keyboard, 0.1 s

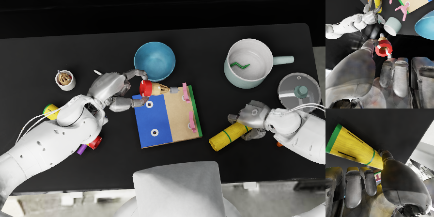R 266 1256 273, -9 99 -7, 54 -1 -84, 45, tips -59 -64 200, -56 -121 200, -30 -76 98, -10 -80 92, 9 -86 81. L -57 1023 337, 80 59 9, -8 -5 100, 45, tips -49 70 195, -50 126 196, -25 80 96, -5 82 91, 13 87 82. Camera 1283, 0 96 26, 100 0 0

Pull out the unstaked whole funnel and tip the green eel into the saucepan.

R> z25 thumb -3 7 0 index -3 -7 0 L> x9
